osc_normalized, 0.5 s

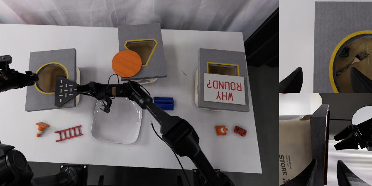R 357 261 163, -1 100 -5, 0 5 100, 28. L 394 483 203, 50 7 -87, 13 -99 0, 65. Camera 148 3 859, 29 2 -96, 4 -100 -1

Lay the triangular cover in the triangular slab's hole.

[0.002, -0.002, -0.002, 0.000, 0.000, 0.000, 0.42, 0.000, 0.000, 0.000, 0.000, 0.000, 0.000, -0.31]
